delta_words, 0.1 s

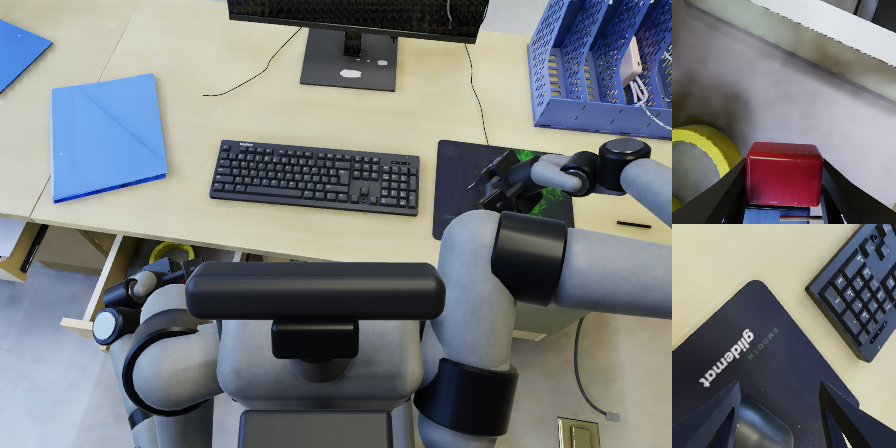R 278 759 449, -47 87 14, -58 -43 69, 50. L -313 978 348, 34 90 26, 31 15 -94, 42. Camera 859, 1 89 46, 100 -1 0

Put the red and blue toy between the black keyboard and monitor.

R right 0 tipaway 0 L left 33 up 57 away 5 tipaway 12 cw 4 close 42
